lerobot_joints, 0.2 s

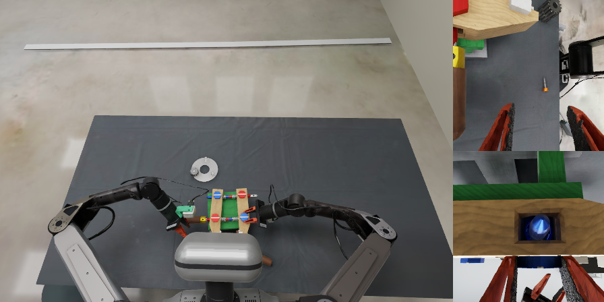R joints 19 129 -56 -1 -36 151, 347 -91 141, -1 77 -64, -100 -1 0, 32. L joints -31 133 -61 -27 69 21, 283 150 189, -46 -46 -76, -86 5 50, 42. Camera 52 -24 1212, 50 1 -87, -1 -100 -2
{"right_j1.pos": 18.6, "right_j2.pos": 128.6, "right_j3.pos": -55.8, "right_j4.pos": -1.4, "right_j5.pos": -36.4, "right_j6.pos": 151.0, "right_grip.pos": 32, "left_j1.pos": -31.2, "left_j2.pos": 133.2, "left_j3.pos": -60.7, "left_j4.pos": -27.4, "left_j5.pos": 69.4, "left_j6.pos": 20.7, "left_grip.pos": 42}

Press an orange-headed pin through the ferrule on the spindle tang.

{"right_j1.pos": 18.6, "right_j2.pos": 128.6, "right_j3.pos": -55.8, "right_j4.pos": -1.4, "right_j5.pos": -36.4, "right_j6.pos": 151.0, "right_grip.pos": 0, "left_j1.pos": -30.8, "left_j2.pos": 130.3, "left_j3.pos": -57.0, "left_j4.pos": -25.4, "left_j5.pos": 66.7, "left_j6.pos": 20.5, "left_grip.pos": 43}
